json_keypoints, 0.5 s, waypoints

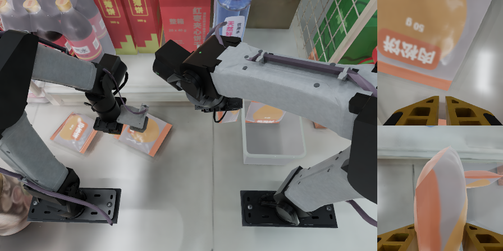R 230 -103 252, 44 -29 -85, -6 -95 29, 32. L 230 191 84, -2 1 -100, -99 10 3, 4. Camera -93 -45 783, 43 4 -90, 2 -100 -3
{"right": {"points": [177.9, -68.5, 354.1, 231.8, -78.1, 244.2, 228.7, -127.9, 259.4]}, "left": {"points": [232.8, 190.1, 203.7, 217.9, 192.1, 84.0, 241.9, 189.6, 83.4]}}

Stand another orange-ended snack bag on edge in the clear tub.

{"right": {"points": [215.5, -132.1, 396.8, 255.7, -134.6, 281.0, 220.3, -169.7, 280.2]}, "left": {"points": [231.0, 195.5, 203.0, 217.1, 199.8, 83.3, 240.6, 197.1, 82.8]}}
